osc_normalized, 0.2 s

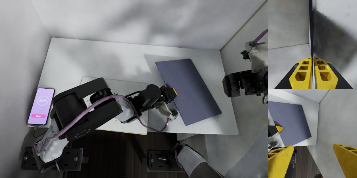R 211 -380 296, 40 -28 -87, 10 -93 34, 94. L 263 -236 61, 41 -87 -28, -10 27 -96, 2. Camera -8 -7 695, 41 -8 -91, 2 -100 10

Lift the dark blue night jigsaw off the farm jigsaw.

[0.000, 0.000, 0.000, 0.000, 0.000, 0.000, -1.00, 0.002, 0.000, -0.001, 0.000, 0.000, 0.000, 1.00]
